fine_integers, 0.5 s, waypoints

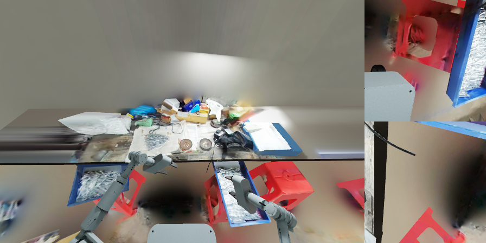R 429 -297 147, 55 15 -82, -79 -22 -57, 88. L 529 77 147, 14 -56 -82, 21 -79 57, 88. Base. Camera 168 0 970, 70 0 -71, 0 -100 0
42853,-29728,14677,-20843,15797,-4940,8761,52946,7667,14668,25136,3259,951,8765,0,0,0

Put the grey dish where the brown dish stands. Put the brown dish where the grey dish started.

42864,-29728,14673,-20834,15813,-4921,8761,52945,7667,14667,25140,3262,946,8765,2574,-1,0
